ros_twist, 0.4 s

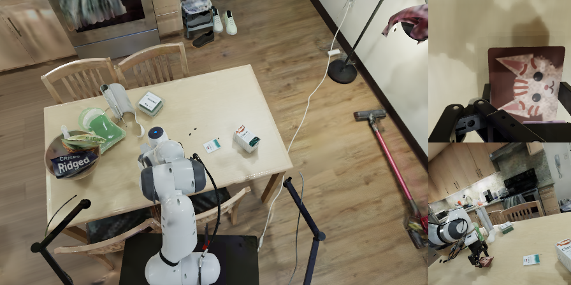R 562 143 40, 0 -2 -100, 95 30 0, 78. Camera -102 -100 1589, 46 0 -89, 0 -100 1

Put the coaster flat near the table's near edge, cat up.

twist: {linear: {x: -0.026, y: -0.086, z: -0.029}, angular: {x: 0.00, y: 0.00, z: 0.12}}
gripper: {position: 0.060}
